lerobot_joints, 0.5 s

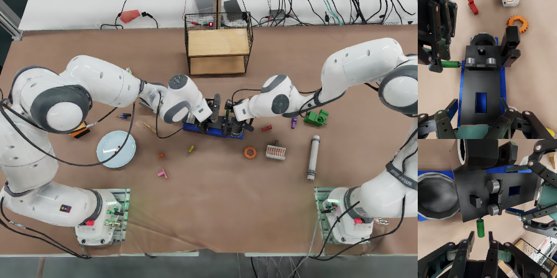R joints 2 41 37 -116 -118 168 -21, 448 -49 62, 37 46 -81, 19 81 55, 29. L joints -15 34 -32 -123 9 165 53, 386 47 43, -2 -31 -95, -98 17 -4, 79. Camera -57 34 1055, 33 2 -94, -1 -100 -2
{"right_j1.pos": 2.5, "right_j2.pos": 40.6, "right_j3.pos": 37.1, "right_j4.pos": -116.1, "right_j5.pos": -118.2, "right_j6.pos": 167.9, "right_j7.pos": -20.8, "right_grip.pos": 35, "left_j1.pos": -14.9, "left_j2.pos": 34.5, "left_j3.pos": -31.7, "left_j4.pos": -123.4, "left_j5.pos": 8.6, "left_j6.pos": 165.3, "left_j7.pos": 52.6, "left_grip.pos": 95}

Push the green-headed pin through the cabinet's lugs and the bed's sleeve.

{"right_j1.pos": 2.7, "right_j2.pos": 40.7, "right_j3.pos": 36.5, "right_j4.pos": -115.7, "right_j5.pos": -117.5, "right_j6.pos": 168.0, "right_j7.pos": -21.8, "right_grip.pos": 34, "left_j1.pos": -13.7, "left_j2.pos": 36.1, "left_j3.pos": -32.4, "left_j4.pos": -123.5, "left_j5.pos": 8.3, "left_j6.pos": 165.9, "left_j7.pos": 53.9, "left_grip.pos": 95}
